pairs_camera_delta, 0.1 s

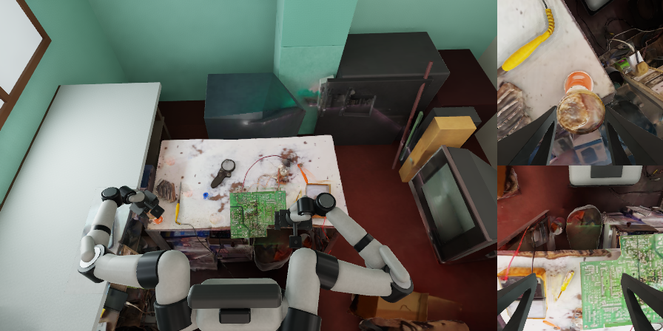R 165 236 1120, 2 52 86, -100 0 2, 89. L -420 203 1252, 13 60 79, -56 70 -44, 49. Camera 1239, -3 -53 -85

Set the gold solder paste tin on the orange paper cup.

L: position x=+0 y=+2 z=+8 rotation rx=+0.6 ry=+0.1 rz=-0.4 grip=-42
